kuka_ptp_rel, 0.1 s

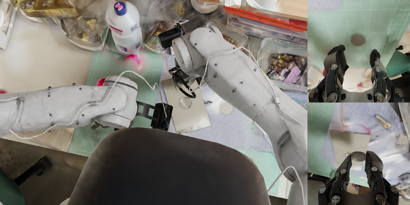R joints -16 -79 2 -64 -18 21 78, 443 -38 61, 0 0 -100, 58 -82 0, 30. L joints 35 -55 -10 -108 41 -20 -82, 294 114 58, 1 -1 -100, -100 1 -1, 50. Camera 150 4 1100, 19 4 -98, 20 -98 0

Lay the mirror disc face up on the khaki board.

R: PTP_REL {A1 0.01, A2 0.12, A3 0.01, A4 -0.12, A5 0.04, A6 0.01, A7 -0.03}
R: GRIP(14.6)
L: PTP_REL {A1 -1.92, A2 0.16, A3 2.23, A4 0.09, A5 -0.98, A6 1.05, A7 1.44}
L: GRIP(49.7)
